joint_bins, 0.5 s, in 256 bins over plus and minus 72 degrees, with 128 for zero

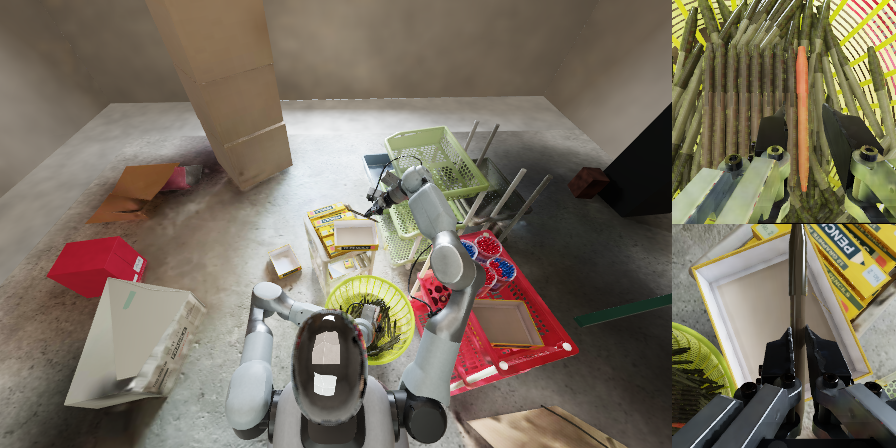R joints -112 -71 64 44 89 -22 -74, 682 -127 717, 19 52 -83, 94 -34 0, 9. L joints -13 -82 69 -114 -127 0 -79, 341 -168 388, 41 -29 -86, -40 -91 11, 22. Camera -51 -17 1556, 63 2 -77, 0 -100 -2

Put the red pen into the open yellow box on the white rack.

128 128 128 128 128 128 128 0 126 126 134 131 127 123 134 60
